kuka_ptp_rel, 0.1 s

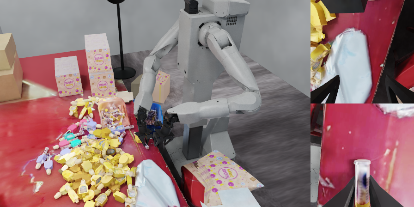R joints -49 4 91 50 -9 -35 44, 489 279 32, -6 31 -95, 98 19 0, 20. L joints -16 62 -10 -109 -24 29 54, 436 431 152, 31 0 -95, -94 -17 -30, 67. Torso joints -207. Base. Camera 838 1605 1298, -25 -79 -56, -95 30 0

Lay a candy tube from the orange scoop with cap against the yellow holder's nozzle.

R: PTP_REL {A1 0.13, A2 -0.03, A3 0.07, A4 -0.44, A5 -0.01, A6 0.46, A7 -0.05}
R: GRIP(15.1)
L: GRIP(67.6)
